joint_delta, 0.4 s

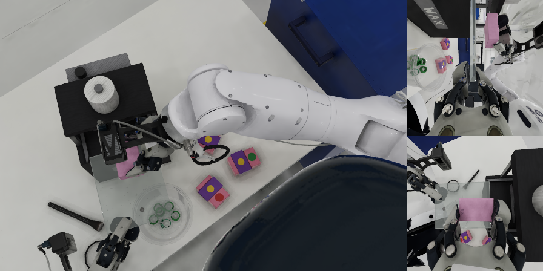R joints -34 -64 44 -96 -35 -16 63, 472 20 241, 29 66 -70, 91 -42 -2, 68. L joints 85 -72 -87 -92 -18 -9 -61, 385 99 180, 43 -90 0, 0 0 100, 9. Camera 207 51 1052, 24 -20 -95, -65 -76 0

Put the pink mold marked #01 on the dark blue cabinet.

R352674647291577667490487 L500500500500500500500491
